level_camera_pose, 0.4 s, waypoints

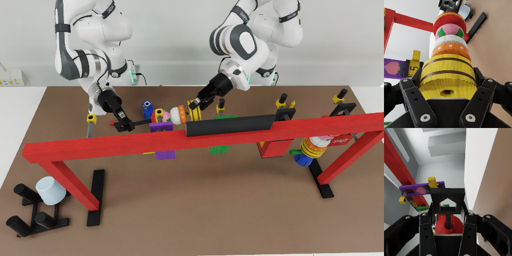R -206 652 483, 62 -4 -78, 12 99 4, 46. L 9 623 522, -74 29 -61, 4 92 39, 72. Camera 876, 1 81 58, 100 -2 0
R448663371562496422512599504046 L502656381426529439504592539072

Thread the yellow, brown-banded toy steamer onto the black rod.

R448663371562496422512599504007 L502656380426529439504592539032
